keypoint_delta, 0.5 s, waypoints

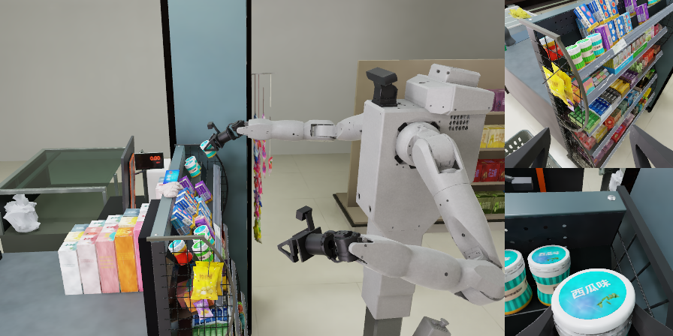R -237 689 2206, -84 53 16, 11 -12 99, 48. L 105 646 1136, -66 34 67, 71 -1 71, 65. Base. Camera 846, 0 34 94, 100 0 0

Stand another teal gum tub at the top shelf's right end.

R463520521502499503500502491 L500500500503500503497501496 B500500500
